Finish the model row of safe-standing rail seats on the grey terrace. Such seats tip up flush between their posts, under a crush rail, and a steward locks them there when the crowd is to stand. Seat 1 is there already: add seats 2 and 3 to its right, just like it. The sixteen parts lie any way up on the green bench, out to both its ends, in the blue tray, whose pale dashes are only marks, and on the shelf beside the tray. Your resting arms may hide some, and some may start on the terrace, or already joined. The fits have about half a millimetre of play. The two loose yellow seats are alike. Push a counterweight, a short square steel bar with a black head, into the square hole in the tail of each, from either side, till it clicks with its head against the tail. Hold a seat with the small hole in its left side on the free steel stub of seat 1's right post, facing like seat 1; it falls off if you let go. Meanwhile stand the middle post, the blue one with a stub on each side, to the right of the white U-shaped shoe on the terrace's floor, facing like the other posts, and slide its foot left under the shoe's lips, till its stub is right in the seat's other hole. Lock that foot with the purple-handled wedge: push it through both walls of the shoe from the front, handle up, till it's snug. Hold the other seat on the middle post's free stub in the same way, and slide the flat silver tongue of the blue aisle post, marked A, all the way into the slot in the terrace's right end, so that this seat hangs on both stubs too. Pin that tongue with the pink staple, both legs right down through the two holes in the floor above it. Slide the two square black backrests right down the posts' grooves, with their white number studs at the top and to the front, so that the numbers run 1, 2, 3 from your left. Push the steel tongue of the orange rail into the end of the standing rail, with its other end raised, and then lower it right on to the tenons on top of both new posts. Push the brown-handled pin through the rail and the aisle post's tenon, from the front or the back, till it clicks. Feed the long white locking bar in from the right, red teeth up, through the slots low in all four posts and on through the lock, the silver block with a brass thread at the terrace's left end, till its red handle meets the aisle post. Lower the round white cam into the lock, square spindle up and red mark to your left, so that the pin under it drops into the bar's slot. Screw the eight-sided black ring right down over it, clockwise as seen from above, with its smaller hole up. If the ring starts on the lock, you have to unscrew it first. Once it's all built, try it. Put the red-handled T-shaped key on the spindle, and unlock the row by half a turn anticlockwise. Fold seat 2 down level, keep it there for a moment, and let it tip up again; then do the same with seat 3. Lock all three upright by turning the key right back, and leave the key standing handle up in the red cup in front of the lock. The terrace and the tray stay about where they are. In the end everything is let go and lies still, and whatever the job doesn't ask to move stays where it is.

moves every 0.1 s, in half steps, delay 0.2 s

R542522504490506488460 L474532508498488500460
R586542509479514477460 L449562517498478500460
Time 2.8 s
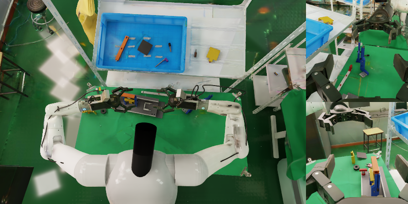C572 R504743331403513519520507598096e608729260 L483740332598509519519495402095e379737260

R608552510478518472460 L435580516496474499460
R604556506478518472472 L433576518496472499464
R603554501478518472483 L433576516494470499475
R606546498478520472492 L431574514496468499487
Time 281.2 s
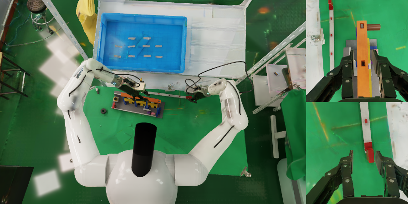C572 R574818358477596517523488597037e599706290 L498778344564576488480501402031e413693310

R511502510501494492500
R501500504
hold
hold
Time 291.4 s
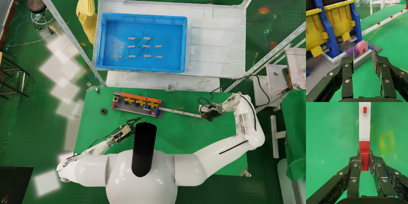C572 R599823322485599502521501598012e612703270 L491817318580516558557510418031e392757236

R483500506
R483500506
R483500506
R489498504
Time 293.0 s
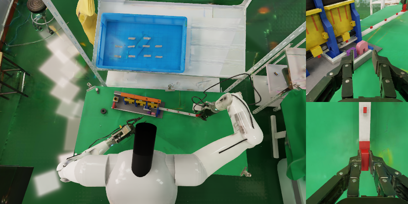C572 R589823324485599502521501598012e611704273 L491817318580516558557510418031e392757236

R490500502
R485500504
R485500504
R485500504
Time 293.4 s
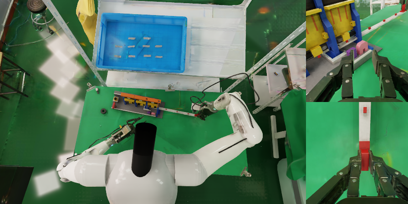C572 R586822324485599502521501598012e611704273 L491817318580516558557510418031e392757236

R483500506
R485498506
R485498506
R485500504
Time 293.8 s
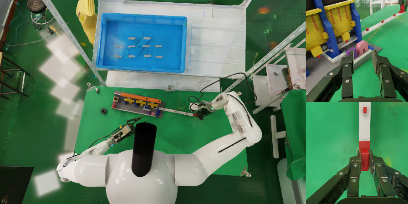C572 R584822325485599502521501598012e610704274 L491817318580516558557510418031e392757236

R483500506
R483500506
R489500504
R489500504
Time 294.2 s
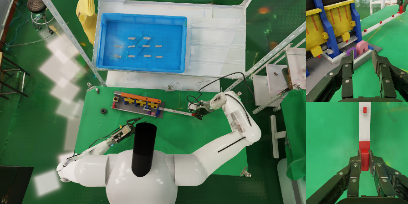C572 R581822325485599502521501598012e610704275 L491817318580516558557510418031e392757236

R485500504
R483498506
R485498506
R490500502
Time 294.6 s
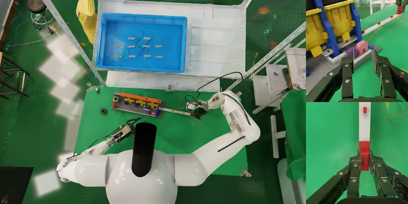C572 R579822326485599502521501598012e609704276 L491817318580516558557510418031e392757236

R487500504
R485500504
R483500506
R485500506
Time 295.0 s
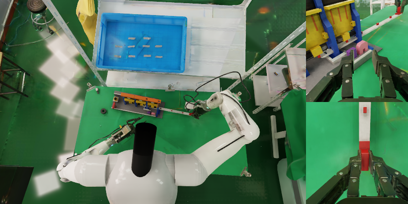C572 R576822326485599502521501598012e608704277 L491817318580516558557510418031e392757236

R489500504
R490498502
R485498504
R483500506
